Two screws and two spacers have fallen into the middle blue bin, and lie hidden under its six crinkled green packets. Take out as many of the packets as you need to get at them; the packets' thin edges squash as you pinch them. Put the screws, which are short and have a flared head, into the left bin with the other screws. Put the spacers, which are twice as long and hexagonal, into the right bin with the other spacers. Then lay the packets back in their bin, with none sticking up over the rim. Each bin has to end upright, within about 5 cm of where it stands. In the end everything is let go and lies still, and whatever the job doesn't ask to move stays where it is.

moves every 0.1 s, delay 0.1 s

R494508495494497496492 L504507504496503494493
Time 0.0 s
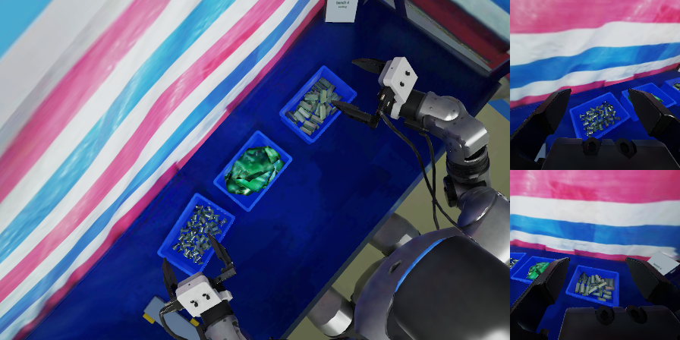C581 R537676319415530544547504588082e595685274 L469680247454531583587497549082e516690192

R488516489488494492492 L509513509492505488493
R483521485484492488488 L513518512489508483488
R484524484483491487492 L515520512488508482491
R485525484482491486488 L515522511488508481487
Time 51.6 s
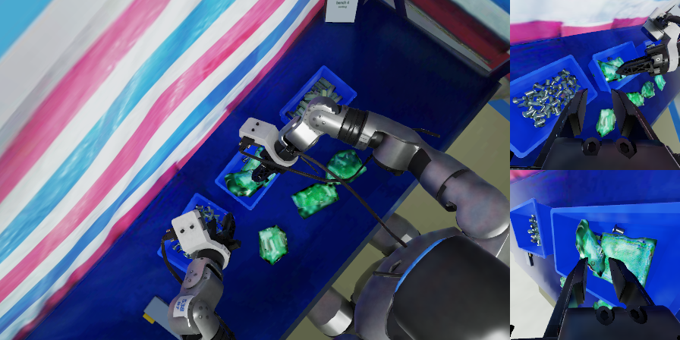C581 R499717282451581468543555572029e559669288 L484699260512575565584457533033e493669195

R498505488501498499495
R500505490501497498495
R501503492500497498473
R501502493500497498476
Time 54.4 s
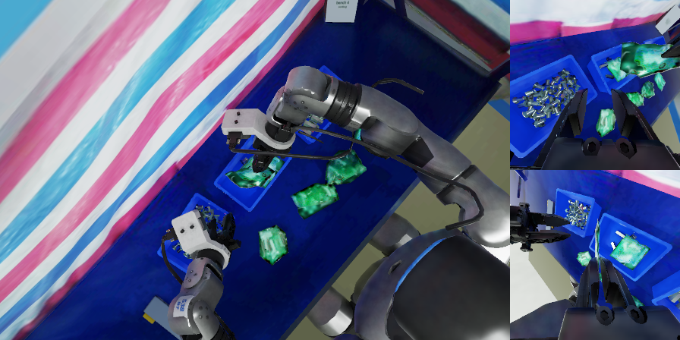C581 R499690281466582453515554583005e549647291 L484699260512575565584457533033e493669195

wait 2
R515500501499496501496
R530499501498492502496
R541498499496488504496
R529495495497490504496
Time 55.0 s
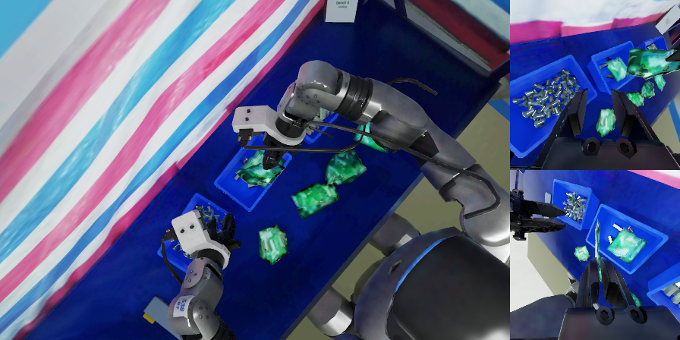C581 R507691283468581451509555583005e556650295 L484699260512575565584457533033e493669195

R529496494497494504496
R533498494496498504496e539506513
R540498497495500505496
R526496493495499505496
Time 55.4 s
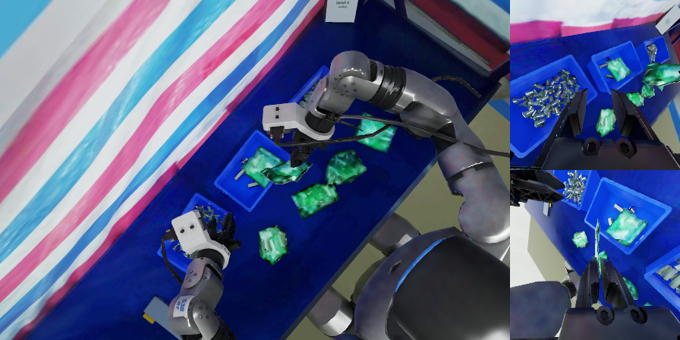C581 R518691283467579448506556583005e567653300 L484699260512575565584457533033e493669195

R526496493495499504496
R530496498496502505496
R539498499496503505496e552490500
R526495496496501506496e539486499
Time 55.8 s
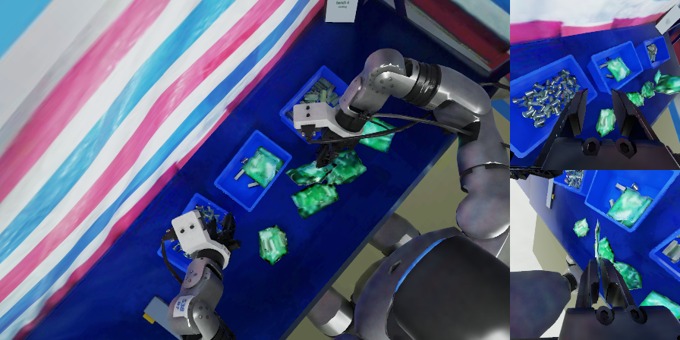C581 R530692283464576446505560580005e581654301 L484699260512575565584457533033e493669195

R525496496496501506496
R531500495494502505496
R539501502497504504496
R525496501499501505496
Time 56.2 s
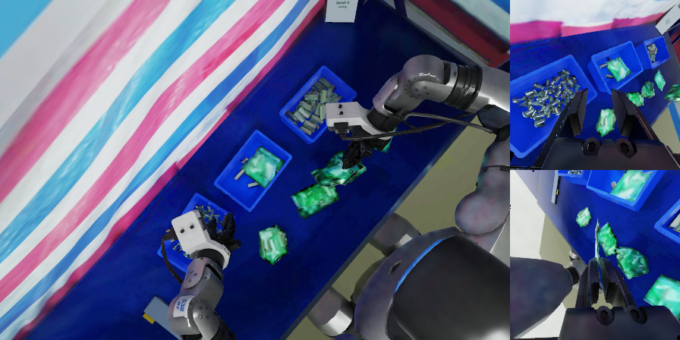C581 R542692283459571443506564576005e596649299 L484699260512575565584457533033e493669195

R524496501499501506496
R529497502498502506496
R538499504498503505496
R522496503500501506496
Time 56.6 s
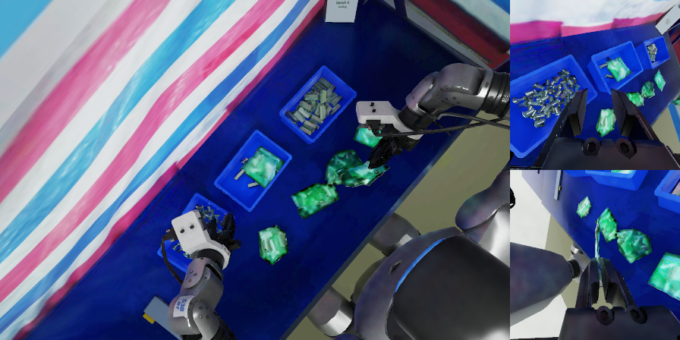C581 R555692283455568442508567574005e606640294 L484699260512575565584457533033e493669195

R521498503500501507496
R526501502499502507496
R536505503498504506496
R521503504499503507496
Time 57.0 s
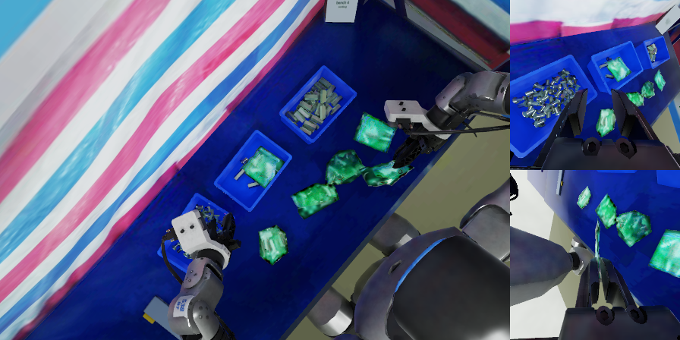C581 R566693284450564442504569573005e607628290 L484699260512575565584457533033e493669195

R517518501499503503496
R515532498
R517543497499501497496
R516532501501500495496
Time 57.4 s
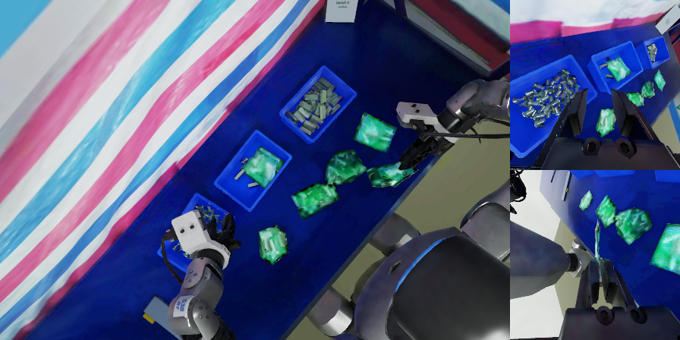C581 R569699283443559442501571571005e609632290 L484699260512575565584457533033e493669195

R514531502502500494496
R512534502501500495496
R510528503500501496514
R513517506500501494512
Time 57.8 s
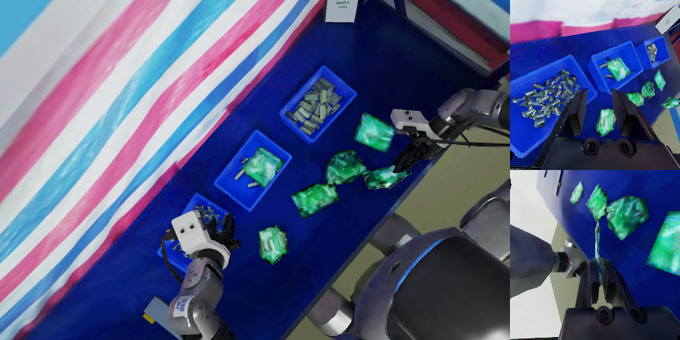C581 R569709283443559443501570571006e613644289 L484699260512575565584457533033e493669195

R511503519501502495519
R506497530501503497511
R507498523501504497506
R495487513504509499500
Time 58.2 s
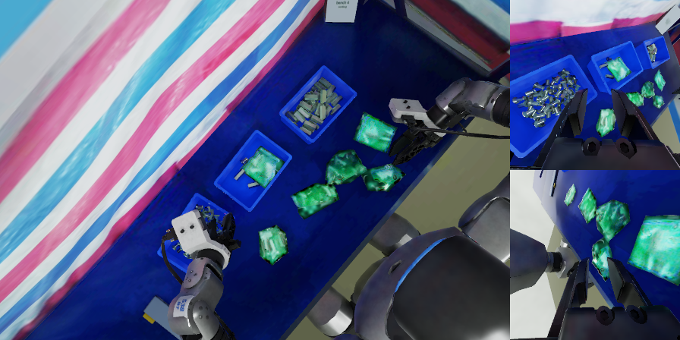C581 R569709292443561445502568573026e612646290 L484699260512575565584457533033e493669195

R482475508508514502500
R466474509509514503505
R458482509508511503505
R459490510506509500500
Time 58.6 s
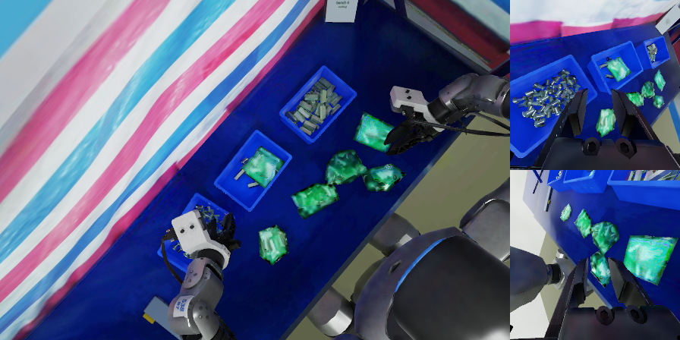C581 R560702295435564459510560579030e612641290 L484699260512575565584457533033e493669195

R476497506503507498500
R478501506502506496500
R474502508503506495500
R467501509504506495500
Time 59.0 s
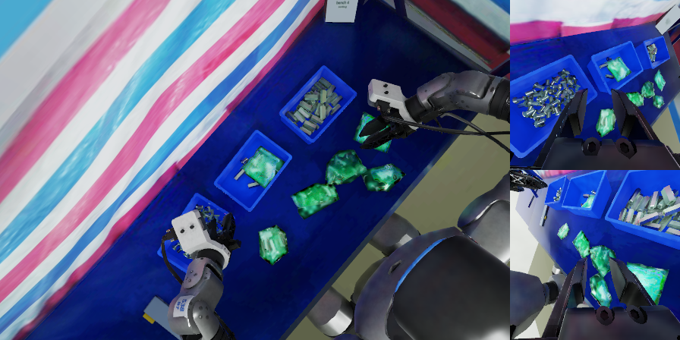C581 R546699298432565467513555582031e609644293 L484699260512575565584457533033e493669195

R482505506502505494500
R482505508503505494500
R476504510504506495500
R470502510504506495500
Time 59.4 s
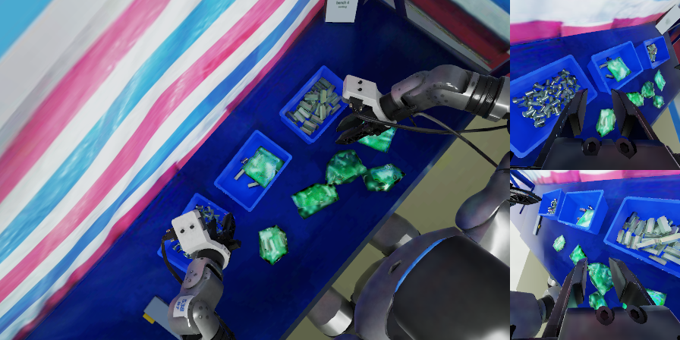C581 R537699299433568472517551584031e604650296 L484699260512575565584457533033e493669195

R481505509502506495500
R486505509502506495505
R487505508502505496505
R485502507502504497500
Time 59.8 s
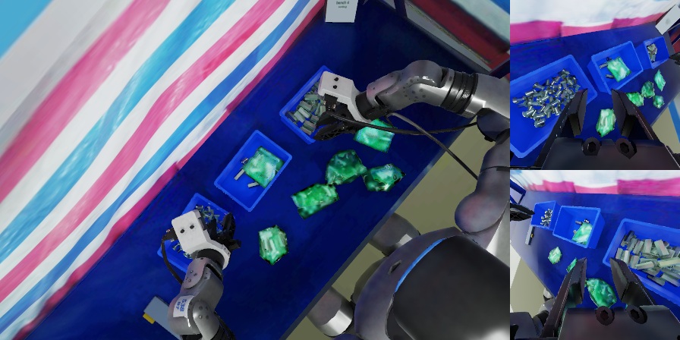C581 R526699302433571479523547586035e595655299 L484699260512575565584457533033e493669195

R489503507502504497500
R492503506501504498500
R494502505501503498500
R495501505500503498500e493509499
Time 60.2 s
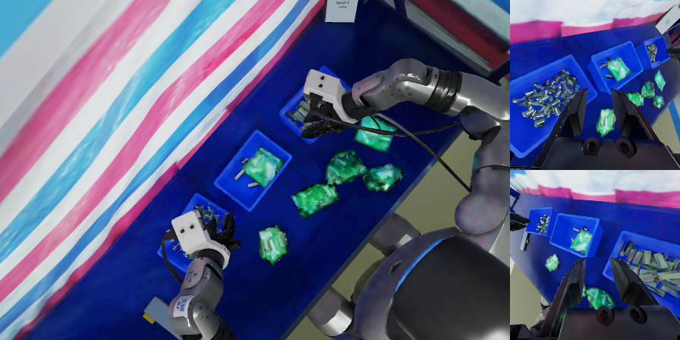C581 R522699303434573482525544586035e590656300 L484699260512575565584457533033e493669195

R496501504500503498500e493510499
R496501506501503499500
R497501509503503499500
R497501506502502499500
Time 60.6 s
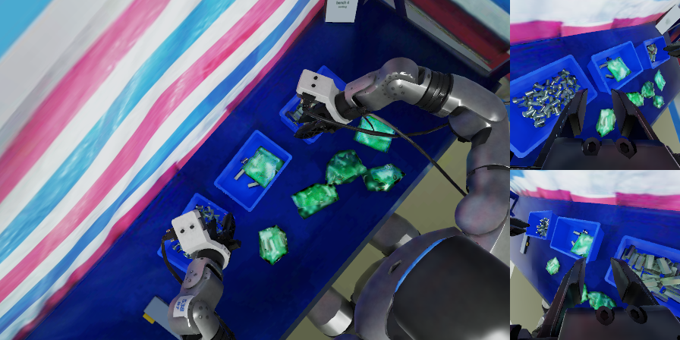C581 R519699303435574482526544586035e587659299 L484699260512575565584457533033e493669195

R500500505
R503502503
R503502503
R503502503
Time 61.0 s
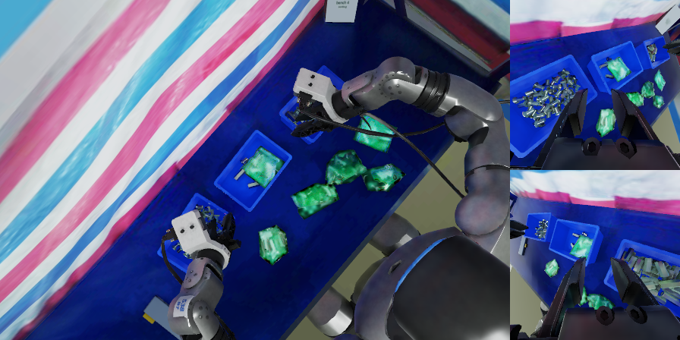C581 R518699304435574483527543586035e586659300 L484699260512575565584457533033e493668195

R503502503
R502501503
R502501503
R503501503
R503501502
R503501502
R503501502
R503501502
R503502503
R503501502 Le497488493
R503501502 Le493474488
R503501502 L502500502e491464487
R503502502 L506501505e493463493
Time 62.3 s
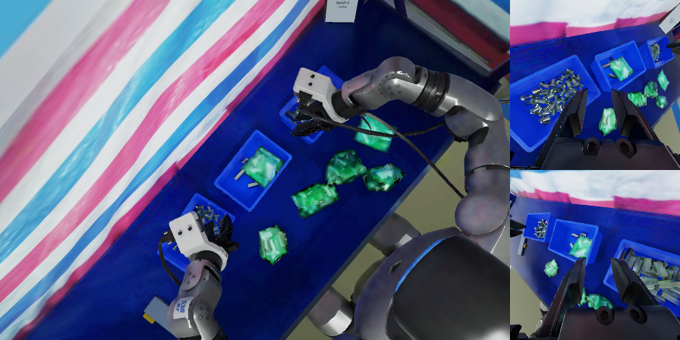C581 R518699304435574484527543586035e586659300 L482698259510576565585460534033e491662192

R503502503 L506503503
R503501503 L506505501501500497500
R503501502 L505505500
R503501502 L501500501
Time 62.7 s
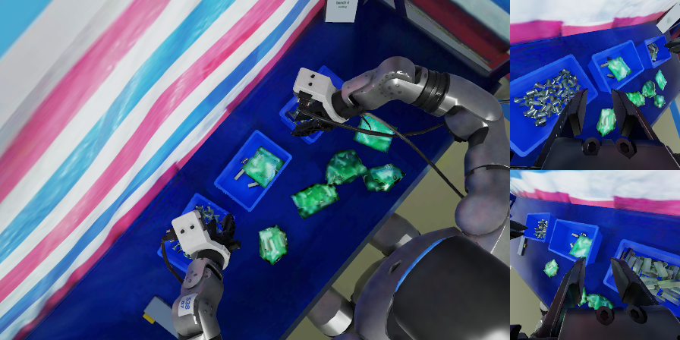C581 R518699304435574484527543586035e586659300 L484699260512575565584458533033e490655191

R503501502
R503501502
R503501502
R503502503
R503502503
R503502503
R503501502
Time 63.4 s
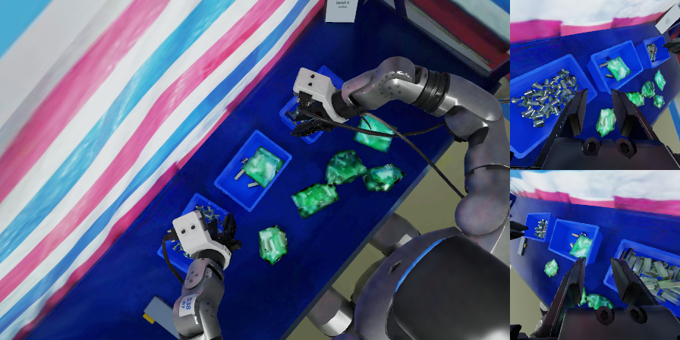C581 R518699304435574484527543586035e586659300 L484699260512575566584457533033e490655192

R503501502
R502501502
R502501502
R502501502 L503501507498506502508
R502501502 L508502513496513504508
R502501502 L512505519492518506511
R502501502 L514509519490518506508
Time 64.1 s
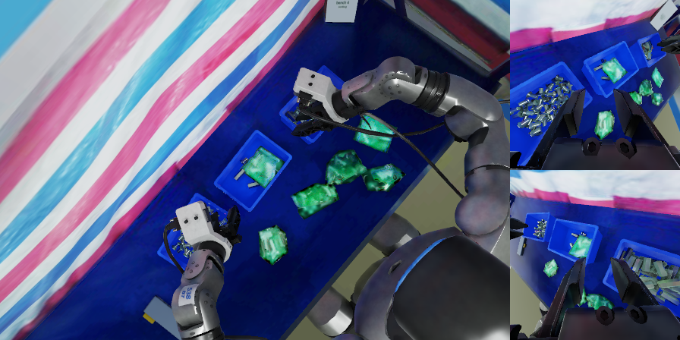C581 R518699304435574484527543586035e586659300 L486698264516575564588459525041e489656196

R502500502 L516511523489510504516
R502501501 L517513525489501502513
R502501501 L519512527490496500507e507516540
R502501502 L520510529490494502513e511517541
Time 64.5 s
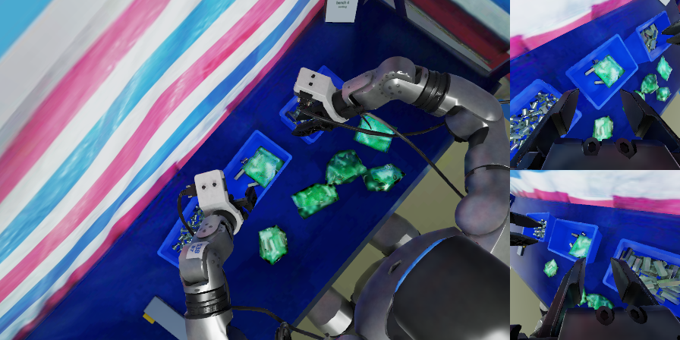C581 R518699304435574484528543586035e586659300 L493702275520583552592466521059e489659212

R501500502 L519508530490492504512
L517507528491492505506
L515511524492490507506
L511516521491488510506
